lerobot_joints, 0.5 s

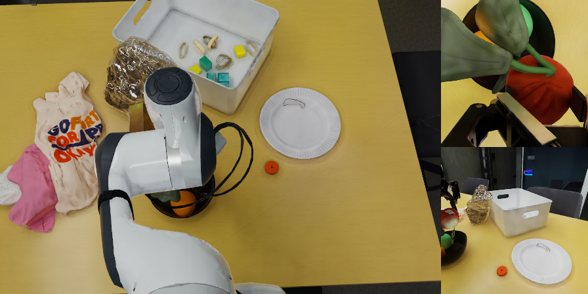R joints -4 -41 8 -160 5 124 92, 345 22 184, 9 -2 -100, 99 -6 9, 64. Camera -2 -5 1014, 40 -5 -92, -14 -99 0
{"j1.pos": -3.6, "j2.pos": -41.2, "j3.pos": 7.7, "j4.pos": -159.5, "j5.pos": 5.3, "j6.pos": 124.1, "j7.pos": 92.5, "grip.pos": 73}

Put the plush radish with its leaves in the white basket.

{"j1.pos": -3.4, "j2.pos": -41.2, "j3.pos": 6.8, "j4.pos": -159.4, "j5.pos": 5.1, "j6.pos": 124.1, "j7.pos": 92.0, "grip.pos": 27}
